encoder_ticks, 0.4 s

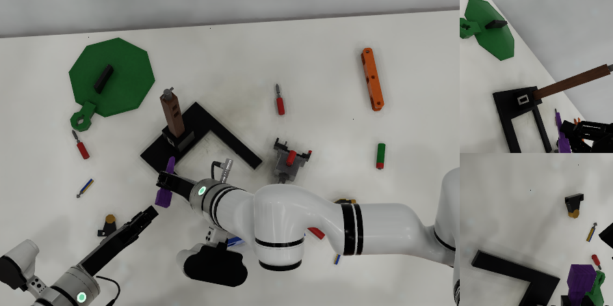R joints 53 108 -145 -93 23 58 -67, 354 73 125, 44 44 -79, 20 80 56, 15. L joints 4 -78 156 105 -78 20 -22, 288 117 148, 63 -61 -48, 6 -58 81, 28. Camera 111 -3 1038, 29 -3 -96, -9 -100 0
2657,3281,397,990,2313,2707,1291,15,2091,1160,3821,3245,1159,2276,1797,28

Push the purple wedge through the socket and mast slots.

2659,3280,395,989,2313,2706,1296,0,2037,1171,3847,3219,1188,2284,1694,26
